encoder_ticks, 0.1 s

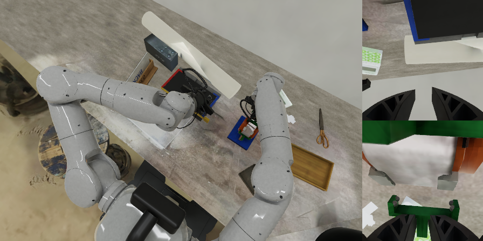R joints 11 -84 -30 -40 -6 -57 65, 621 -122 109, 20 -16 -97, 2 99 -16, 10. L joints -36 -41 20 -125 30 -16 -66, 476 101 250, 73 -9 -67, 16 99 5, 27. Camera 119 -26 954, 28 20 -94, 57 -82 0
2177,1097,1705,1591,1978,1405,2789,10,1638,1581,2274,623,2392,1871,1302,27

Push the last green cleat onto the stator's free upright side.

2158,1098,1727,1621,1999,1385,2812,0,1638,1581,2274,623,2392,1871,1302,26
